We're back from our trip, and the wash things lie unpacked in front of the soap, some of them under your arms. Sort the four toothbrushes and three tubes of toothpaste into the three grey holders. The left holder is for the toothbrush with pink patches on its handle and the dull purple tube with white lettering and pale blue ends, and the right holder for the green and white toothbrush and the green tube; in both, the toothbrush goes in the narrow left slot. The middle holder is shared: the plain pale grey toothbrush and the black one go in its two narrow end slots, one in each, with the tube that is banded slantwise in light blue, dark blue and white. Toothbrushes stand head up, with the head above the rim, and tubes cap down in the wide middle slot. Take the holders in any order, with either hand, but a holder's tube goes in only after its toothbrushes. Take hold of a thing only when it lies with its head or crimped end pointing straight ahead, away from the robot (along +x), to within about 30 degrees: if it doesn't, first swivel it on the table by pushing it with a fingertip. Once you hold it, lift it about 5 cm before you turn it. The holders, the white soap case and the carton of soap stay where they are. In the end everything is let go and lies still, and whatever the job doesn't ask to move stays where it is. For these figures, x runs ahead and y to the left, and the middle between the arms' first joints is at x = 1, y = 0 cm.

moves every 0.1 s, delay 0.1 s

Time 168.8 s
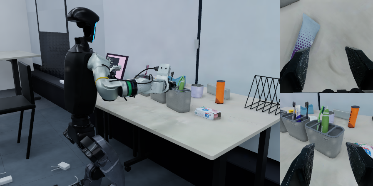C515 R534568541545515588589501454045e471560485 L469594629561579501503499400049e401559626

L498502495
L498502498
L497503499
L497503499
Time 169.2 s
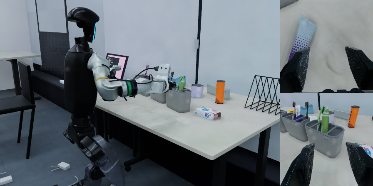C515 R534568541545515588589501454045e471560485 L469593628561579500501499400049e401559626

L498503500
L498502500
L498502500
L498502500
hold
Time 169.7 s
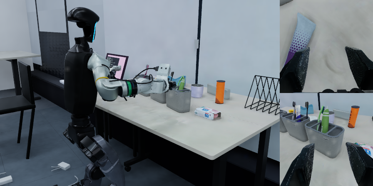C515 R534568541545515588589501454045e471560485 L468594628560580499501498400049e401559626

hold
hold
hold
L509502503500500500482
L517504506500501500482
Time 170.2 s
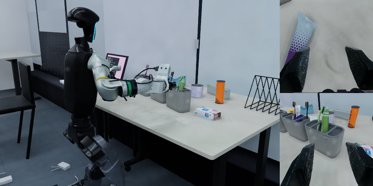C515 R534568541545515588589501454045e471560485 L469594628561579499502498400042e403559627

L522508508500501501471
L521511510501500502480
L519516508501500502476
L516520508501500502485
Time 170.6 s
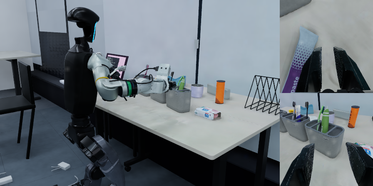C515 R534568541545515588589501454045e471560485 L477596630561579498501497400004e409562627

L510528506
L506533504
L503531502
L503526501
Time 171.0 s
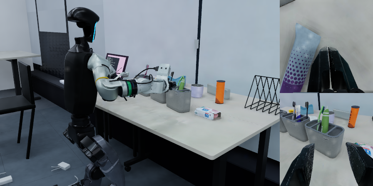C515 R534568541545515588589501454045e471560485 L479608631559581498502496400000e412565626

L506514510502499499500
L509505518502497499500
L512500526502490499500
L513500529501485499500
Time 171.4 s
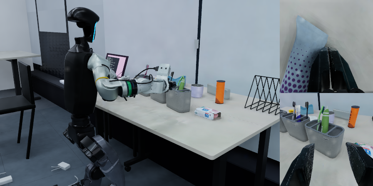C515 R534568541545515588589501454045e471560485 L481611636560580501506497400000e414567625

L510499532501481500500
L506499534501479500500
L502499531501480500500
L501499528500482500500
